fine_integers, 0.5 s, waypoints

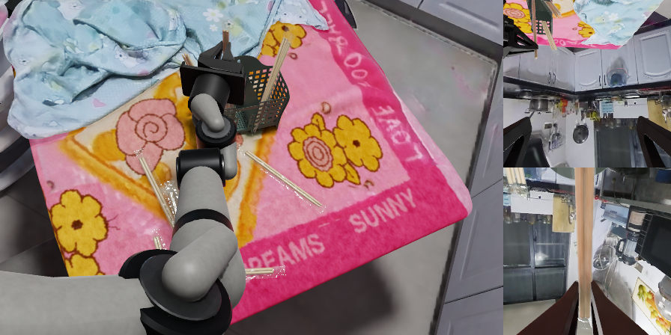R 521 120 250, 68 73 -7, -73 67 -11, 10. L 274 258 450, 78 3 -62, -2 100 1, 89. Camera 226 -291 788, 35 32 -88, 84 -52 15
52130,12002,25043,-7485,14898,5361,971,27384,25808,45019,-184,22396,274,8922

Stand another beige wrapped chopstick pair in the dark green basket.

51986,12062,19295,-7538,14938,5535,789,27384,25808,45019,-184,22396,274,8907
